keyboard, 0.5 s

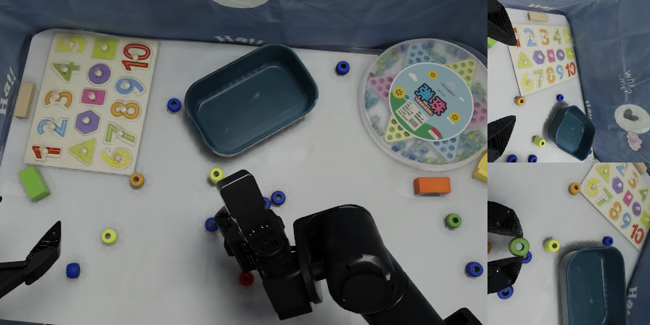R -15 778 124, -25 83 50, 89 0 45, 27. L -308 656 104, 29 59 76, 93 2 -37, 92. Camera 878, 0 97 25, 100 0 0

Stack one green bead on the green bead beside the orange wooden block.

R> d27 f2 w22 e5 j4 x11
